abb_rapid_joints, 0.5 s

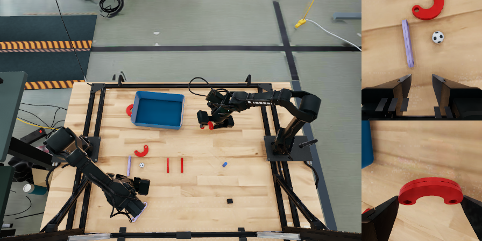R joints -27 96 53 -26 -18 60, 106 -126 52, -16 42 -89, 6 -90 -44, 71. L joints -42 108 68 -67 -17 55, -138 231 53, 40 1 -92, -16 -98 -8, 32. Camera -289 18 1036, 40 -1 -92, -1 -100 1
T_ROB_R: MoveAbsJ [-27.1,96.0,52.6,-26.4,-18.3,60.0], vmax, fine, tool0;
T_ROB_R: g_MoveTo 71.3;
T_ROB_L: MoveAbsJ [-42.2,107.6,68.2,-66.6,-16.6,55.4], vmax, fine, tool0;
T_ROB_L: g_MoveTo 32.0;

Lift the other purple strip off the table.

T_ROB_R: MoveAbsJ [-18.7,91.5,45.3,-16.5,-11.7,55.0], vmax, fine, tool0;
T_ROB_R: g_MoveTo 30.5;
T_ROB_L: MoveAbsJ [-40.1,106.8,69.5,-63.6,-10.9,63.6], vmax, fine, tool0;
T_ROB_L: g_MoveTo 36.8;
